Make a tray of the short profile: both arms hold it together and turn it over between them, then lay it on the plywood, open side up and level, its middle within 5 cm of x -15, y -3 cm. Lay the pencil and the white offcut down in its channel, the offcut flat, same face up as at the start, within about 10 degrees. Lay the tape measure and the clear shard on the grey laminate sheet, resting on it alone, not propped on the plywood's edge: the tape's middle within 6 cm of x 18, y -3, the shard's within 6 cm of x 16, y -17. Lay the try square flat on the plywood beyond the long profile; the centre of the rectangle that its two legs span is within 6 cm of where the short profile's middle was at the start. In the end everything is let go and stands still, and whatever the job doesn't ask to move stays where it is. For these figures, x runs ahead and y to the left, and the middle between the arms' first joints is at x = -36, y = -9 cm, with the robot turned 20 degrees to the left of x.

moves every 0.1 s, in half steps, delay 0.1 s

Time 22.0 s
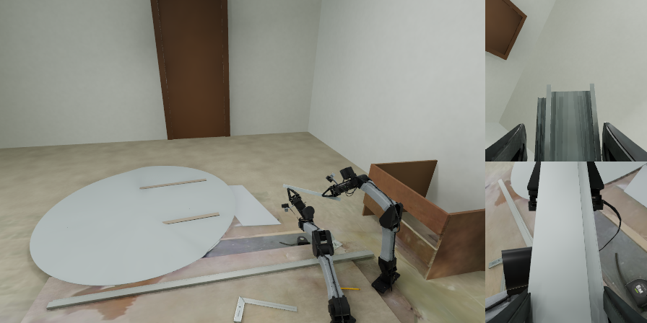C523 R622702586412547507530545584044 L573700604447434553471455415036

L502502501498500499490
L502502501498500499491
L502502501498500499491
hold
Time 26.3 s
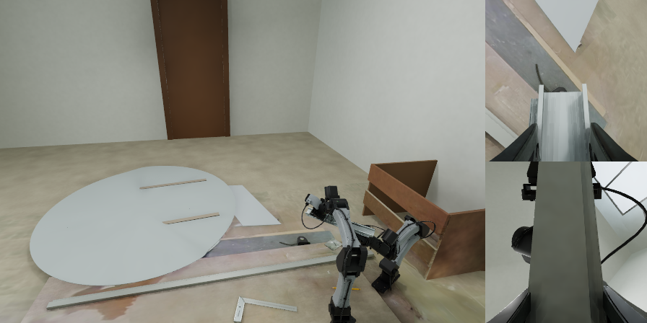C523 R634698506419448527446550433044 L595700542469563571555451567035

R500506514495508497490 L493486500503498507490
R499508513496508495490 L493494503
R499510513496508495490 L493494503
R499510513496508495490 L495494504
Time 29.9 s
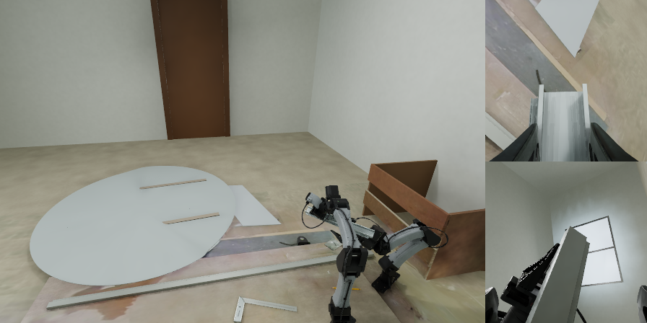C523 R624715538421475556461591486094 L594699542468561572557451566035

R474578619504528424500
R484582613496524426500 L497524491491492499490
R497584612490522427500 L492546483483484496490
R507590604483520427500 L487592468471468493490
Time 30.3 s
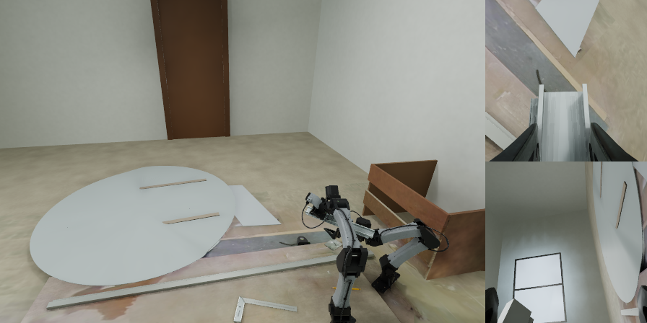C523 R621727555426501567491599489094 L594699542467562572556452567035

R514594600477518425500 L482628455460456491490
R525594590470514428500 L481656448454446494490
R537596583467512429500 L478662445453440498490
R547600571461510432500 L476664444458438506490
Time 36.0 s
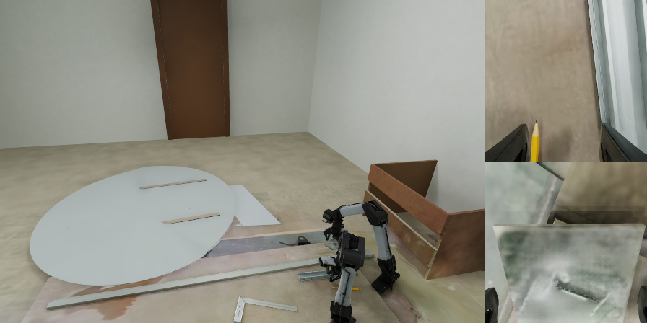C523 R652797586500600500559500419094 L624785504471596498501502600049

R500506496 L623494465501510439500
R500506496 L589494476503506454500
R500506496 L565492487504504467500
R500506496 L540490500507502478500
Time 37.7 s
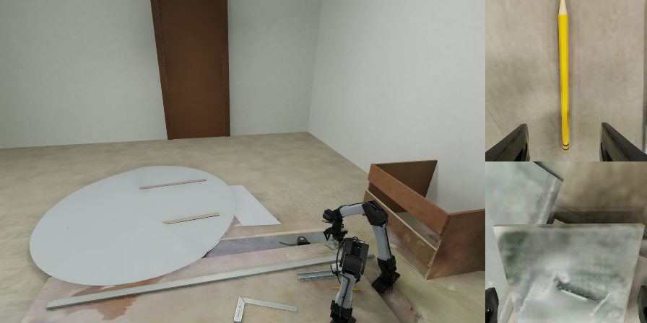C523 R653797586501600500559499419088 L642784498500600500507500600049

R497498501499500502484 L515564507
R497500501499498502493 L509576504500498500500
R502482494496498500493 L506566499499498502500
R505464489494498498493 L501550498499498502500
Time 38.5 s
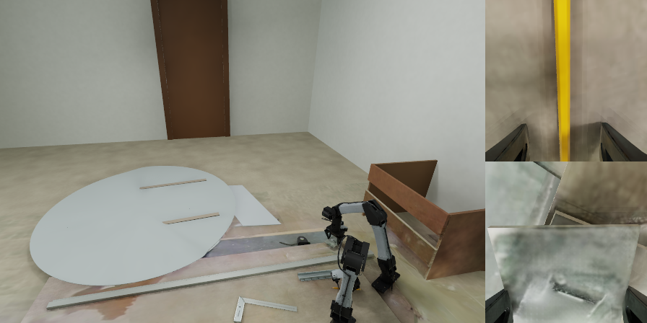C523 R651790588502600498556497417074 L643796498501600501506498600049

R454468589497538498490 L496510495
R460486588495542497490 L496510495
R465502580500538500490 L496510495
R467512574503536502490 L498506496
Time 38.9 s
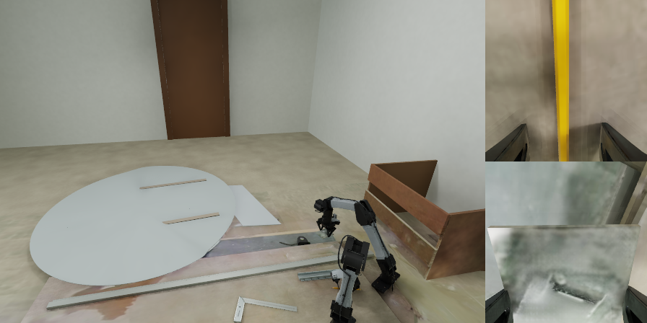C523 R640788604501600499542499409074 L643797498501600501506499600049

R483542549505526503490 L497506498
R491566537505518503490 L498506496
R504568519503510502490 L497504498
R504562517503506502490 L498506496
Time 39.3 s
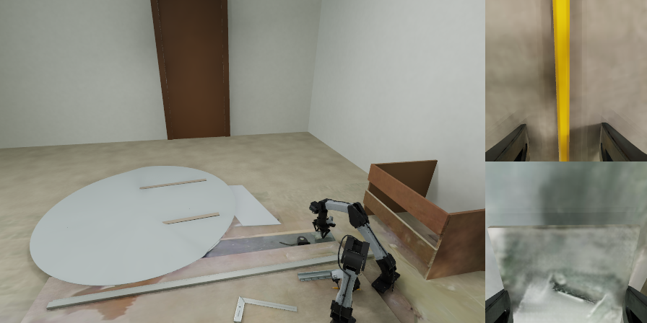C523 R636800610501600498531497405074 L643797498501600501506499600049

R505540515503504502490 L497504498
R505522515505504503490 L498506496
R505504515505504503490 L498506496
R505496515505502503490 L497504498
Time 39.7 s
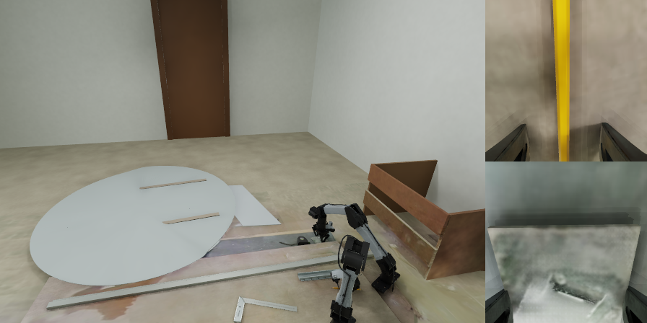C523 R637807609502600497530496405074 L643797498501600501506499600049

R505496515505502503490 L497506498
R505496515505502503490 L498506496
R505496515505502503490 L498506496
R505496515505502503490 L498506496
R506496516 L497506498
R505496515505502503490 L498506496
R505496515505502503516 L498502496496502502460
R505496515505502503516 L498500496496500502460
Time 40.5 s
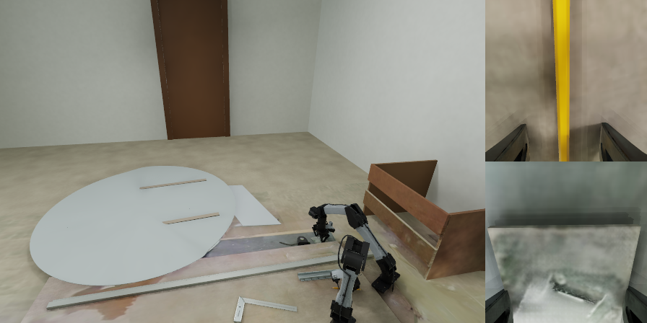C523 R637807609502600497530496405076 L643797498501600501506499600032

R506496516505502503512 L497500498498500503468
R507496514 L497500498499500502490
R511478509502502501500 L498500496497500501494
R513458501498502499500 L498500496497502501494
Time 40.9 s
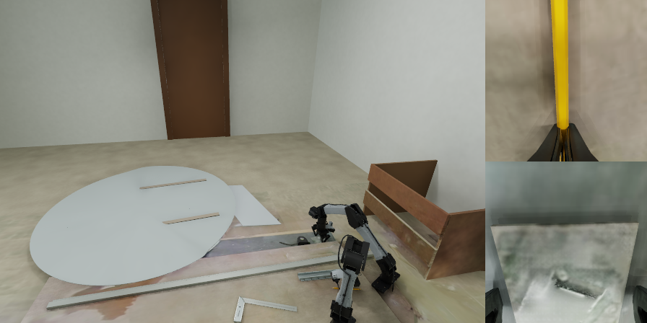C523 R637807609502600497530497405088 L643797498501600501506499600006

R515420503 L492486490495502504494
R516382505502502501500 L489470484492500505494
R528370504507504504500 L479440491492500505494
R547376494510506507500 L476412508
R590386482510508507500 L453410539504496498494
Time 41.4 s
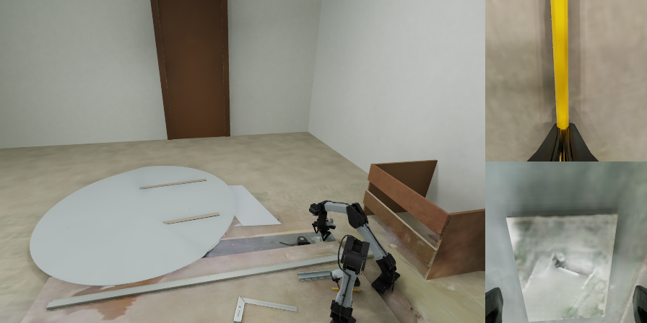C523 R639798609502600496529496404088 L642792497498600497505503600006

R621396478510508507500 L428426556504492498494
R644404491511508505500 L397454564500490500494
R650406507513506506500 L385470571500494500494
R648408514513502506500 L384478577500496500494
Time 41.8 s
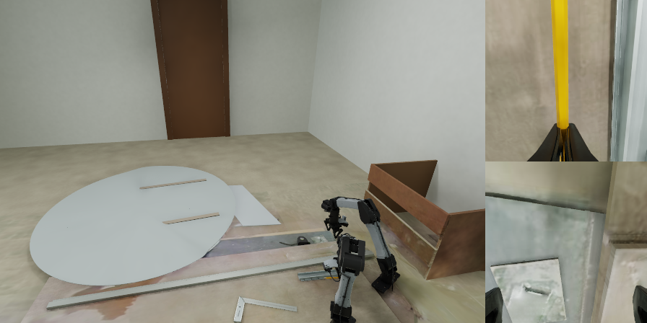C523 R658789604502600495521494402088 L630784507500600500495500600006

R650410511514500504500 L388484578500500500494
R647416493512498503500 L411496568503504499494
R647420471512498500500 L430508557504506500494
R638430441512498500500 L461522532502508501494
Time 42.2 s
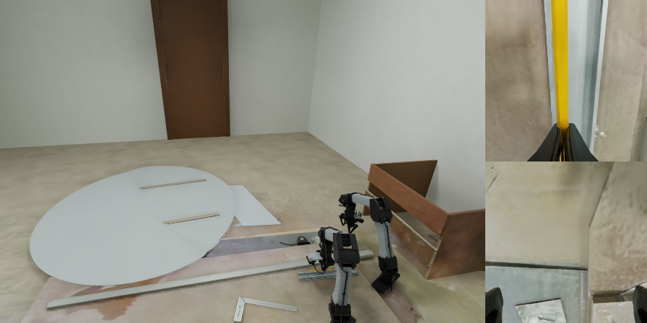C523 R682781605500600498514498401088 L612783519500600499488501599006

R631440423513498499500 L480526520503508499494
R620454406513498499500 L491514518504506500494
R613462406516498498500 L494506513504506500494
R603476400517500496500 L495502508
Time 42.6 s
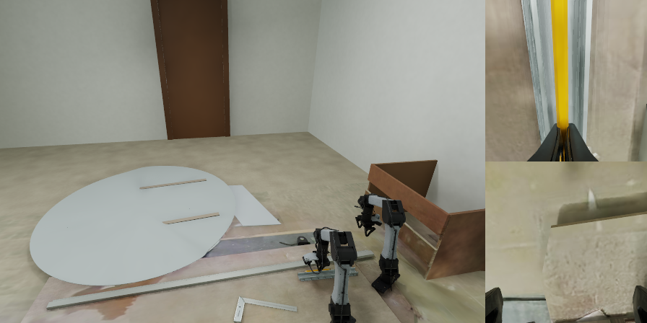C523 R703776590500600498509498400088 L609787521501600498489502599006

R596486395517500496500 L494500506
R583496389515500495500 L494500506
R575506387514500493500 L494500506
R563516391512500493500 L494500506
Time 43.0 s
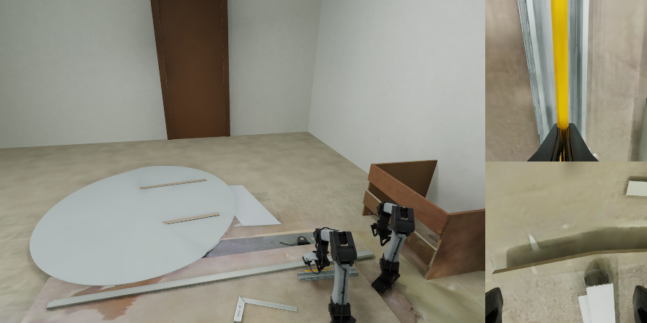C523 R720779567500600499501499400088 L609787521501600499491501600006

R557522394512500493500 L497500505
R556526417509500494500
R555528433506498494500
R550540463507496493500
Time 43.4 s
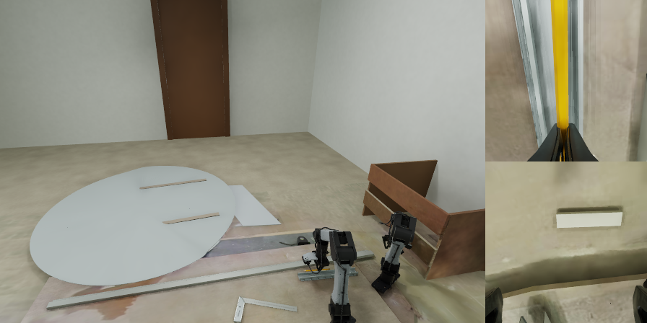C523 R727786549498600498493498400088 L609787521501600499492501600006

R543552478507494493500
R527548491506492494500
R519536500506492494500
R518514509507492493500
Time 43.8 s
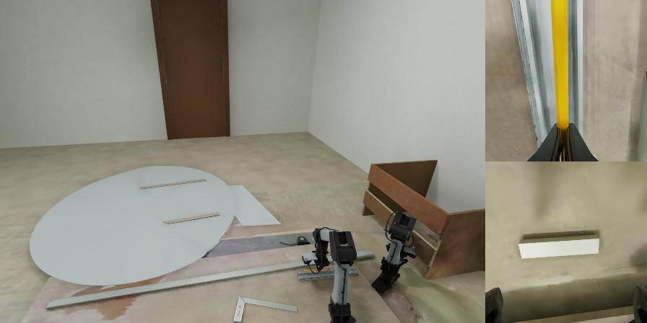C523 R729796543496600495493495400088 L609787521500600499492501600006

R518498512510494492500
R518490512508496491500
R516490508507496493500
R513490506506498494500
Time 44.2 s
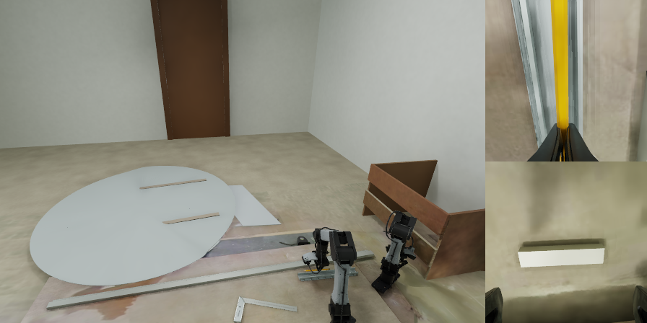C523 R730797544497600497495496400088 L609787521500600499492501600006

R513488506506498494500
R511488505506498494500
R508490505505498496500
R507492504
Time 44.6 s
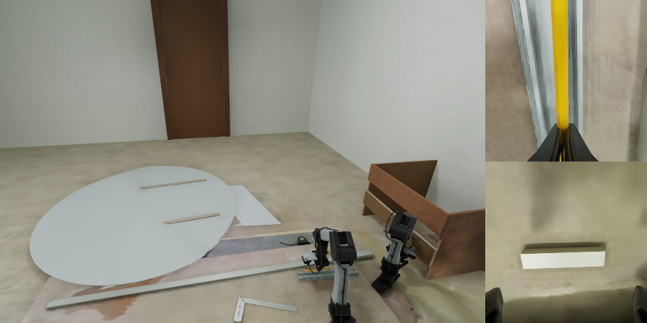C523 R731796544499600498496498400088 L609787522500600499492501600006

R504496505
R502496504
R502496504
R502496504
R502496504
R502496504
R502498504
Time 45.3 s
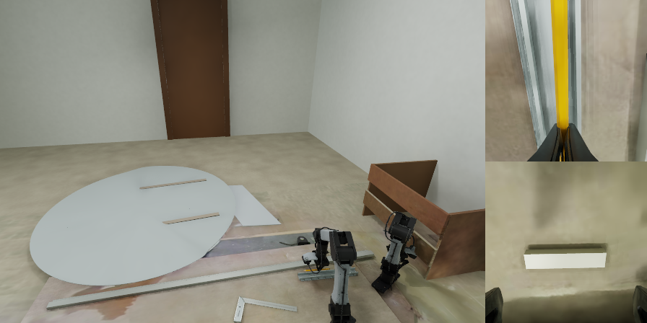C523 R731796544499600499496499400088 L609787522500600499492501600006

hold
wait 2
R500514504502500497510 L499506497503496499494
R502530511505500496510 L500512496503494499494
R499552509505502496505 L500520493503492499494
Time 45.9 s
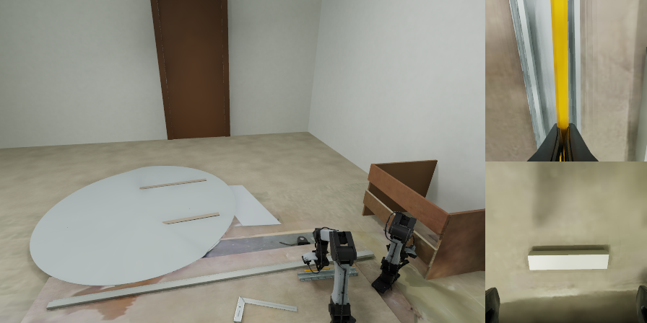C523 R732796545500600500496500400094 L609787522500600500491500600006

R493572500 L500526488500492500494
R489572495497502501500 L501528491500494500494
R492560497497502501500 L502528494
R494544498499500502500 L500530493
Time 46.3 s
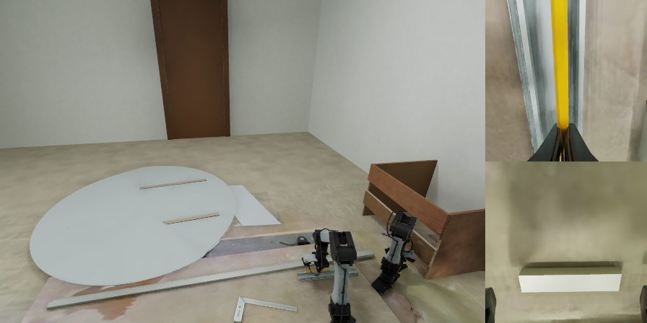C523 R731805545500600500496500400097 L609790522500600501489499599006

R493536493 L500534493
R490526489 L499532490
R489520488 L500532488
R490516489 L500524488
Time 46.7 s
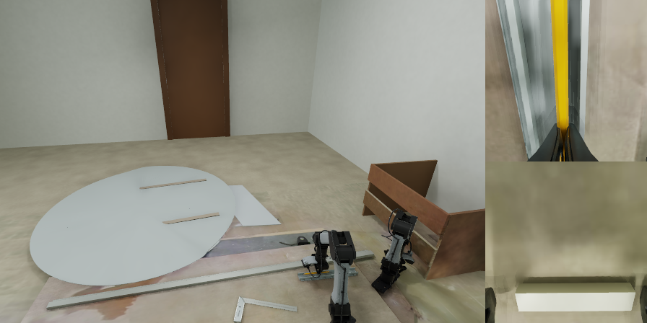C523 R731808546501600501496501400097 L609793522500600501489499599006

R489514488495500504500 L501518491
R487514487494500506500 L501512491
R485514486494500506500 L501510491
R487512487495502504500 L500510488
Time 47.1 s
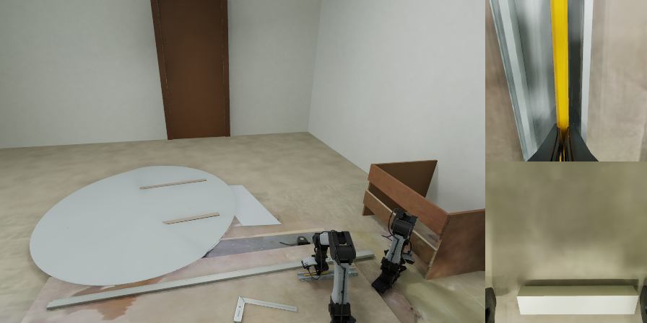C523 R731809545500600501496501400097 L609795522500600502489498599006

R491508492 L501510487
R497504498 L500508488
R497504498 L500504493
R497504498
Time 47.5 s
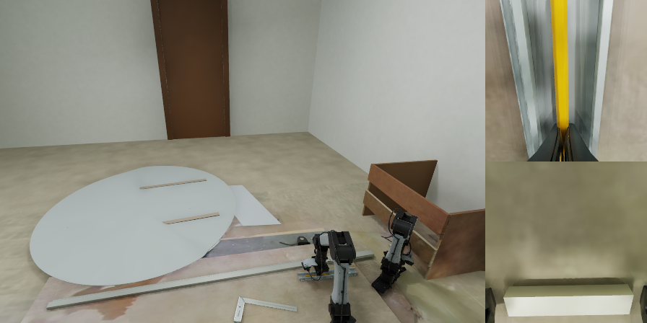C523 R730809545500600500496500400097 L609796520500600500488500599006

R497504498
R498504496
R498502496499500502469 L500498500498500499514
R498500496497500501469 L500498500498500499505
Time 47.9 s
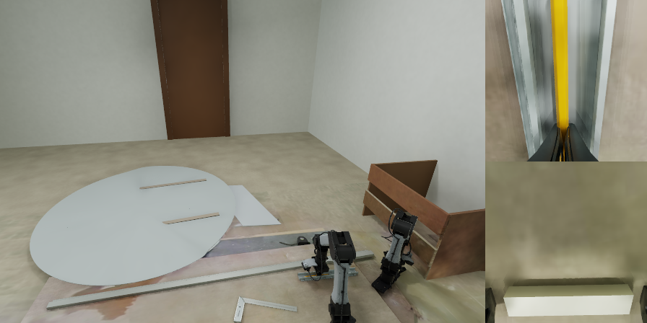C523 R730809545500600500496500400090 L609796520500600500488500599007

R497500498497500501483
R497500498497500501493 L500498500498500499495
R490484486495500504493 L500478493496500500500
R481466478490500508493 L500458486491500499500
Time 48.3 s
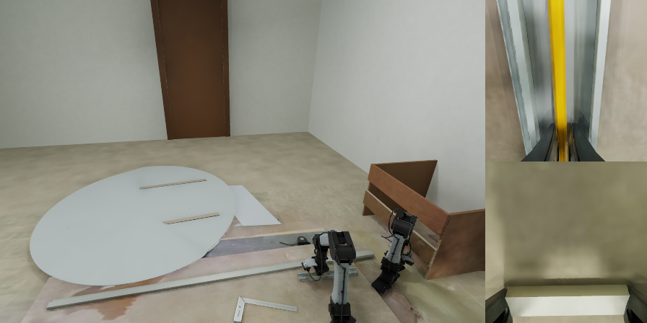C523 R730809545500600500495500400074 L609796520500600500488500599011

R480422475489500510490 L491426487494498501500
R486382481491500506490 L483402489499494502500
R495358497496500502490 L450410482501484506500
R492356497497498501490 L417428473502474511500
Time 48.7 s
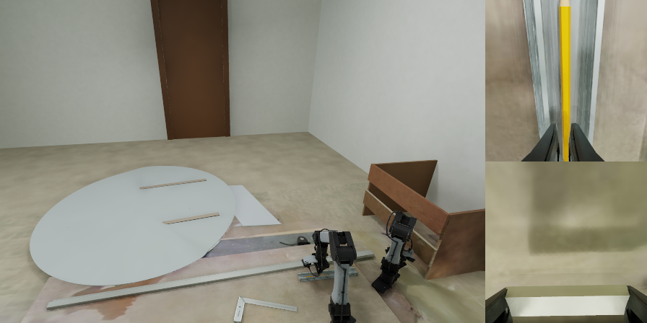C523 R730798544499600499495499400074 L608788519500600498486502599010

R477384514497486501490 L381464452497462515500
R468408532500476500490 L361482439495456516500
R442442553501460498490 L351492432494454517500
R424462566505452496490 L351496428492454516500
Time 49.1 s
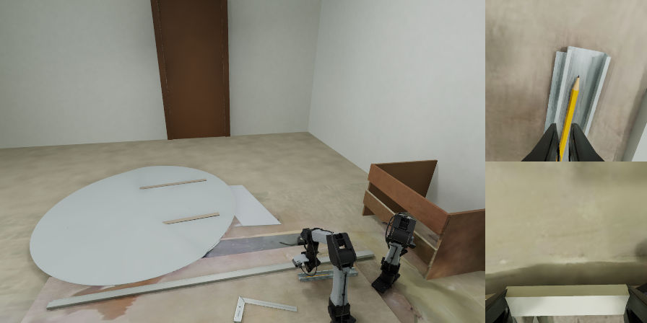C523 R727780551502600503508502400074 L585782512495600496461502592010

R397480564504442498490 L355496430492456516500
R385488557503440499490 L355496430489458517500
R375492543503438499490 L353498433487458516500
R370492533503438499490 L349498439486458515500
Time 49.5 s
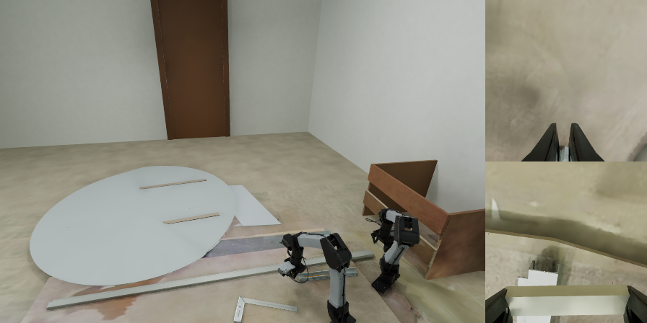C523 R707779560500600502546502411074 L562783501490599489436502576010

R366492516503438499490 L349498439486458515500
R365492503503438499490 L351498435485458512500
R366494483503440499490 L356498431482458510500
R370494469502440501490 L359498431480458509500
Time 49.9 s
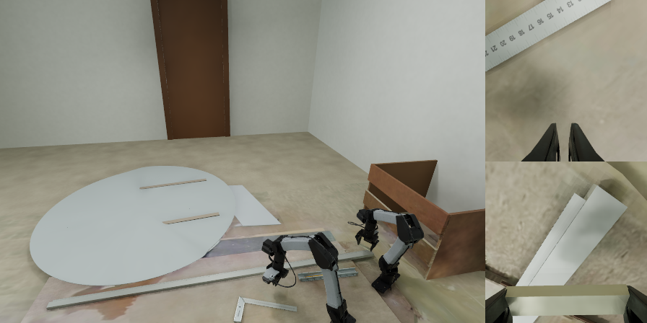C523 R684780558500600500577500436074 L536784491488597480418502557010

R385494442502442501490 L368498432480458506500
R399494421502444501490 L375496431481458504500
R415496400503446502490 L387496435482458502500
R431498386502448501490 L397496438482460502500
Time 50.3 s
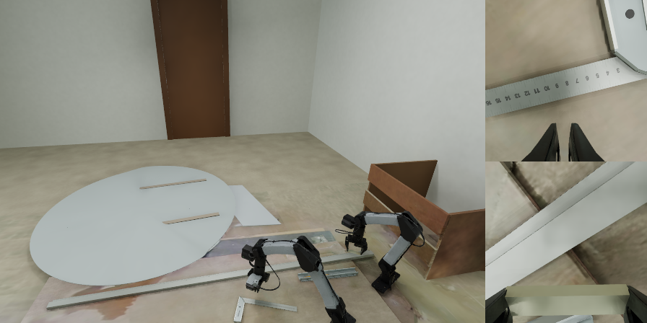C523 R666781545500600500595500470074 L512784482490595472407501536010

R436500392502452501490 L424498448483468501500
R434502407501454503490 L446498458487476499500
R431514434501458503490 L467498469489482498500
R427524455501462503490 L472498477491486499500
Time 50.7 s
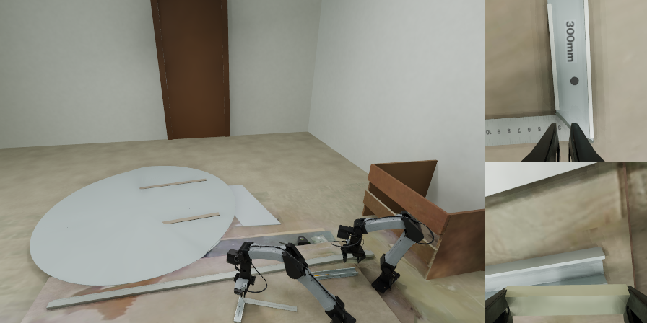C523 R657782529500600500600500498074 L500785478492594467403499523010

R445530479501476503490 L485498483494490498500
R462528492502486504490 L498500484494494498500
R477512502503494507490 L507502485493498496500
R487504501502496504490 L506500487495498497500
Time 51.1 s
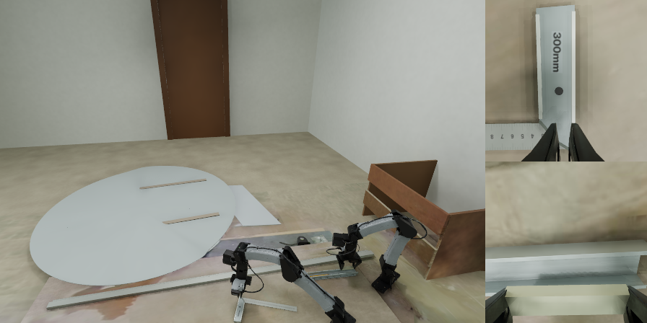C523 R650788525502600499600498510074 L496785477492594466402499518010

R496500500 L506500487495498497500
L505500489
L502502489
L500502493
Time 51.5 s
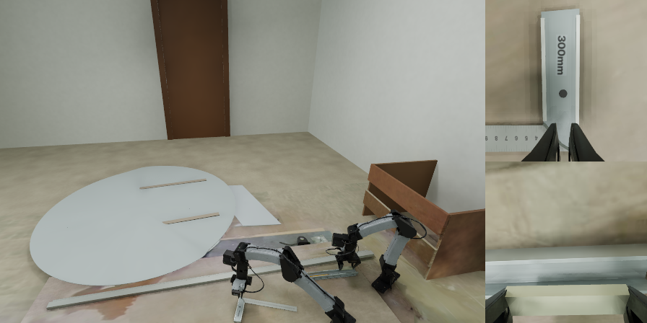C523 R649788525501600499599499510074 L497784476494593464402500518010

L499502497
hold
hold
hold
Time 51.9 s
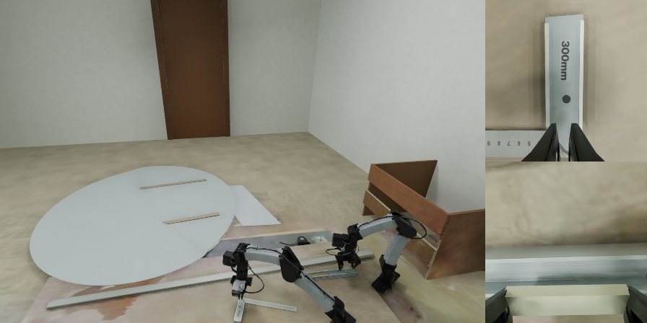C523 R649788525501600499599499511074 L497785475494593463402501517010

hold
hold
hold
hold
R493504500 L500500500500500500540
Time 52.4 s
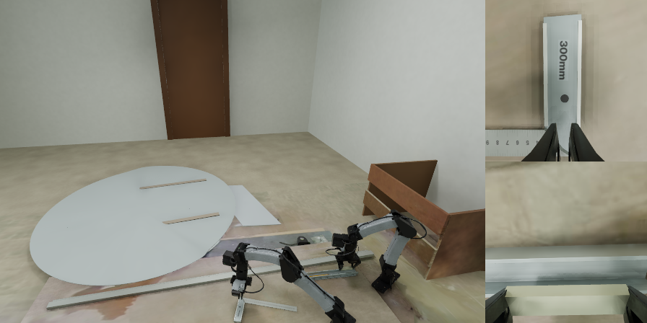C523 R649788525501600500599499511074 L497785475494593463402500517010

R486508500499498502490 L500500500500502500540
R481512500 L496510500501502503534
R477514499 L492520497501502506512
R478514500 L492540490501502506507
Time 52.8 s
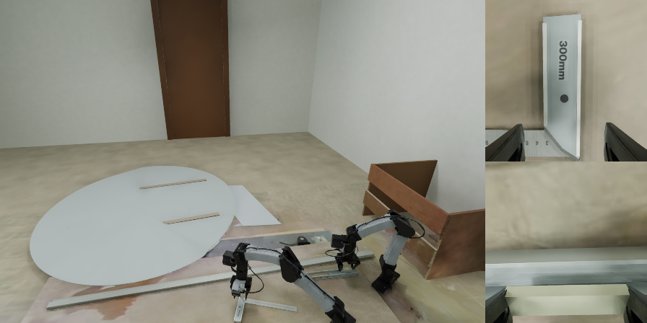C523 R649790525503600499599497512074 L497786475494593463402501517061

R481516500 L492550483503502507500
R486518500 L487538480505502508500
R491522499 L481524481505502510500
R499524497 L479502489505504510500
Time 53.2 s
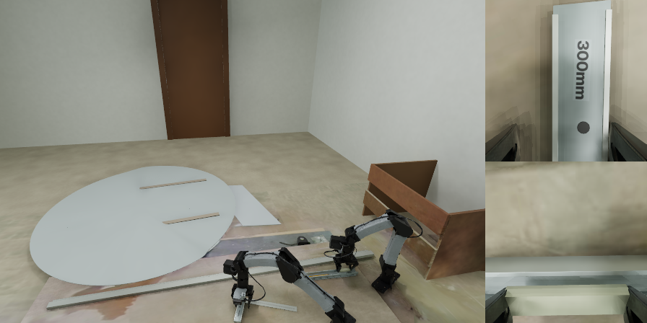C523 R647792525501600500599499513074 L499797471497592461401504516061

R502524497 L487504491505504508500
R499516497 L492502495504504505500
R497510498 L493502496505504503500
R494506498 L493502496
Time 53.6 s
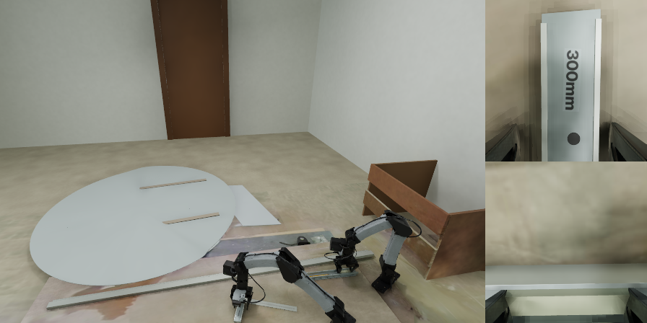C523 R647795525501600500599499513074 L498797471494592462402501517061

R497504498 L496502495
R498504499 L498502496
R499504497
R499504497
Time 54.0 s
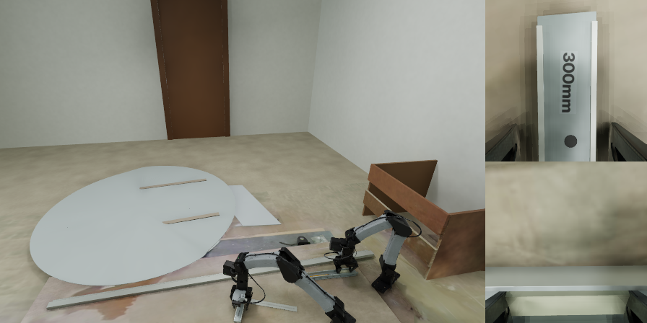C523 R647795525500600500599500513074 L497797470493592462402500518061

hold
hold
hold
hold
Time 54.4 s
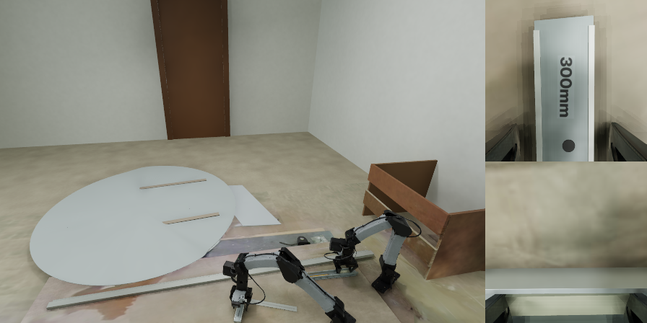C523 R647795525500600500599500513074 L497797470493592463402500519061

hold
hold
hold
hold
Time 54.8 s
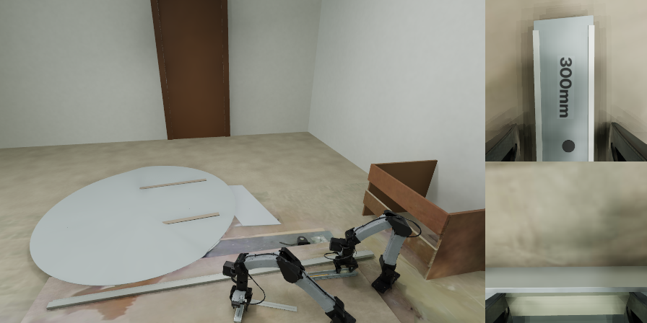C523 R647795524500600499599500512074 L497797470493593463402500519061

hold
hold
R502500501501500498514 L502498501498498499463
R500500500501500498514 L502496501498498499463
R500500500501500498511 L502496501498500499480
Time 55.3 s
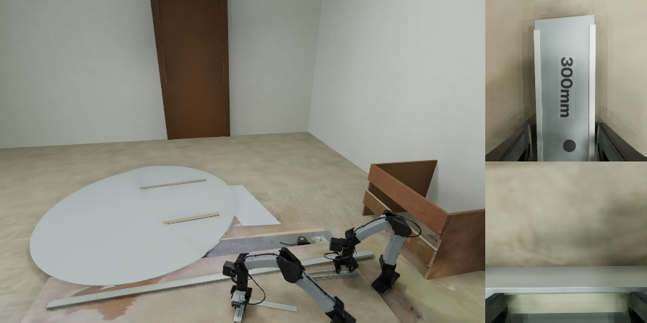C523 R647796524500600499599500512081 L497797470493593464402500519040

L502496501498500499491
R509480501500500496500 L502496501498500499491
R517462499498500492500 L502496501498500499491
R522426502499498494500 L508478498498500496490
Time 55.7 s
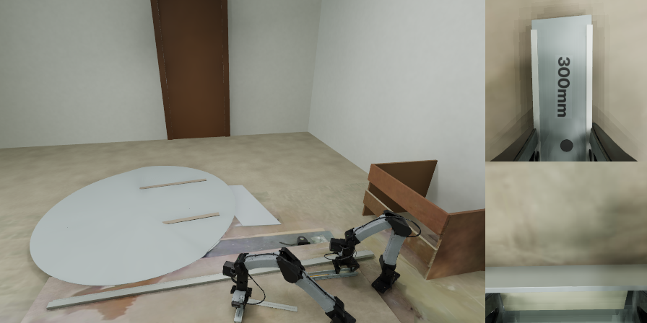C523 R648795524503600498599497512087 L497797470493593464402500519034

R521396509500496500500 L514458497497500493490
R543392525502490511500 L513422501498502496490
R569406540503482514500 L506386506499504502490
R605430551507474512500 L516386527502516508490
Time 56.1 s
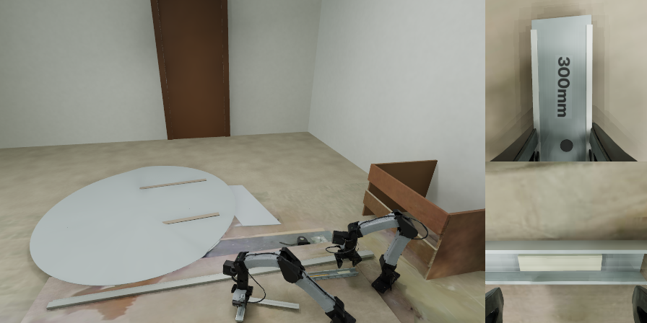C523 R650782527498600500599502513087 L499794470497593464402504518034

R621446552511466509500 L531392544504528512490
R625458550516460505500 L568416565503544509490
R618460550518456505500 L584438587506558509490
R606462547522452500500 L596460598507566507490
